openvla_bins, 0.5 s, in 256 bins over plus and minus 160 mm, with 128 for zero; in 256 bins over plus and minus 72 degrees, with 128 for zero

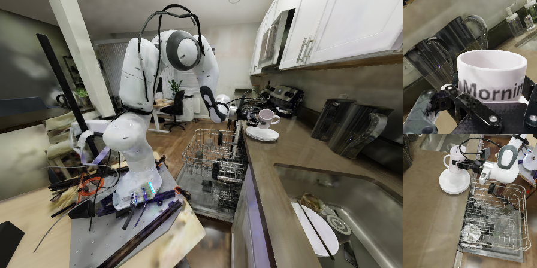R 395 -95 683, 90 22 -37, -38 81 -45, 82. Camera 362, 1 -89 -45

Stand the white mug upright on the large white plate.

139 150 157 96 119 142 123
